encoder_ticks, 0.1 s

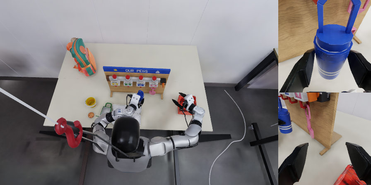R joints -47 -84 66 40 99 -23 68, 339 -286 160, 68 70 -21, 72 -69 2, 62. L joints -56 27 -46 -20 -77 39 63, 341 -38 121, 83 -37 -41, -41 -91 -1, 50. Camera -107 -45 1069, 46 1 -89, 4 -100 1
1518,1098,2804,2508,3173,1782,2825,62,1405,2351,1527,1816,1170,2488,2762,50

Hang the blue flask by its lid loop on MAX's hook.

1518,1098,2804,2508,3173,1782,2825,63,1414,2343,1535,1820,1142,2504,2782,8
